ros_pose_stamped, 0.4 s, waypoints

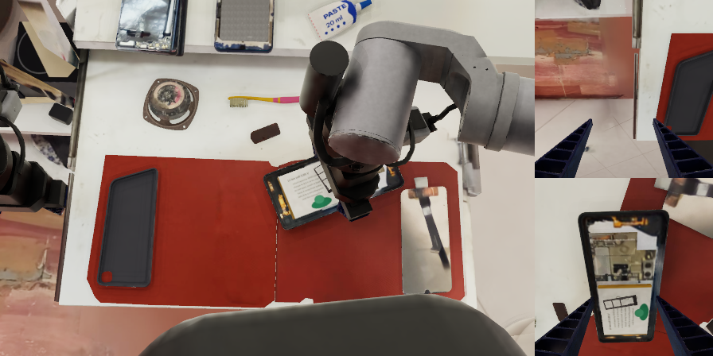R 344 -117 42, 0 0 -100, -97 -26 0, 79. L 339 282 77, 0 0 -100, -14 -99 0, 78. Camera 140 -8 833, 26 -3 -96, -11 -99 0
right_pose: {position: {x: 0.3440, y: -0.1171, z: 0.0419}, orientation: {x: 0.793, y: -0.609, z: 0.002, w: 0.001}}
right_gripper: {position: 0.0785}
left_pose: {position: {x: 0.3387, y: 0.2821, z: 0.0770}, orientation: {x: 0.998, y: -0.069, z: -0.002, w: 0.001}}
left_gripper: {position: 0.0780}

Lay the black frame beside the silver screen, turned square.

right_pose: {position: {x: 0.3302, y: -0.1211, z: 0.0422}, orientation: {x: 0.878, y: -0.479, z: 0.002, w: 0.001}}
right_gripper: {position: 0.0667}
left_pose: {position: {x: 0.3386, y: 0.2820, z: 0.0768}, orientation: {x: 0.998, y: -0.069, z: -0.002, w: 0.000}}
left_gripper: {position: 0.0788}
